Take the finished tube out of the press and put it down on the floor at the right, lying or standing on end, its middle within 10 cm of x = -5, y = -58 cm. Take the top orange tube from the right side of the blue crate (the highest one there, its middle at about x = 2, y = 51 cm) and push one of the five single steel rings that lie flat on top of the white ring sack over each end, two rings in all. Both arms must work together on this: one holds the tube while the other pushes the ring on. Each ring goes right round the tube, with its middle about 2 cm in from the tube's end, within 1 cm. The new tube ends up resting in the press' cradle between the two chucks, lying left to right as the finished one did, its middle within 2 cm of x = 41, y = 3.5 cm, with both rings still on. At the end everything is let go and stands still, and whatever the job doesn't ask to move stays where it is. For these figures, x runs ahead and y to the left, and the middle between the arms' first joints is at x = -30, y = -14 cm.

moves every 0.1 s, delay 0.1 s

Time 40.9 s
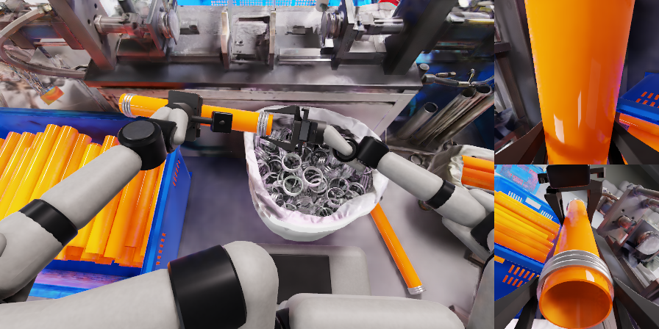C566 R501632333402500519516445582060e614627266 L461634343511579561485561423045e430564234

R500500501500500500517
R500500501500500500517
R500499500500500500515
hold
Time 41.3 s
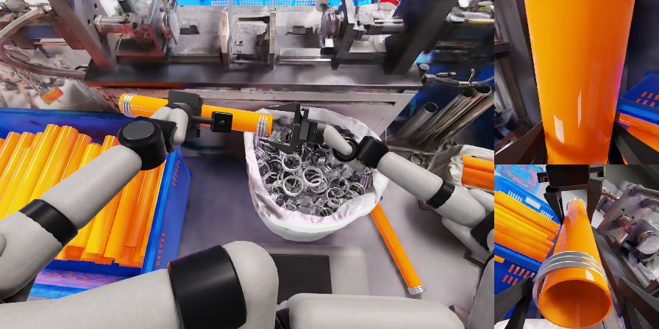C566 R501632333402500519516446582074e614626266 L461634343511579561485561423045e430564234

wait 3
R506500499
R511500499
R527501496 L503496506502499499490
R539499492 L506491512504498499490
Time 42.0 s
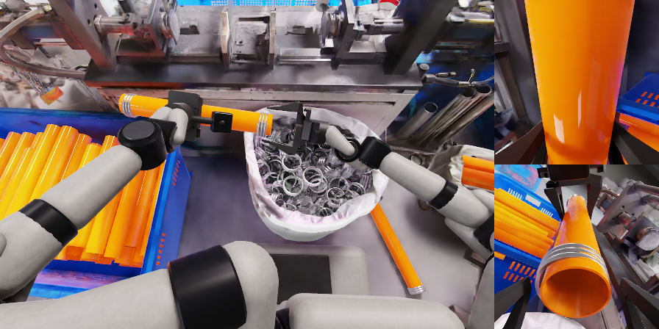C566 R504632333402500519516446582075e616625265 L460634343510579561486561422045e429565235

R550499493 L516479526509495499490
R553502491 L522468538514493499490
R540502492 L534466542519496498490
R527502494 L539470543521497497490
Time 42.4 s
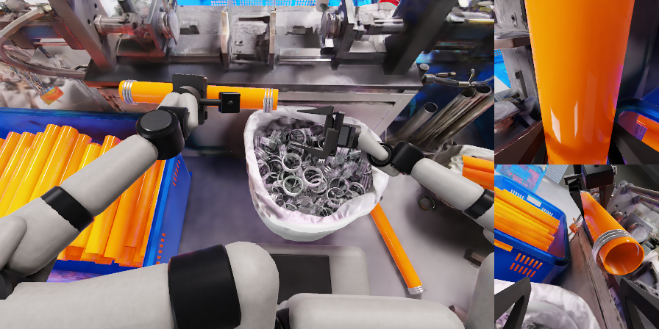C566 R522632330402500520517445582075e625618257 L465625354504569572494572431045e428573241

R511499495 L544478542524499497490
R503498496 L548484541527501497490e512554543
R500497497 L546488539526501497490e520550542
R500497497 L541483541525500498490
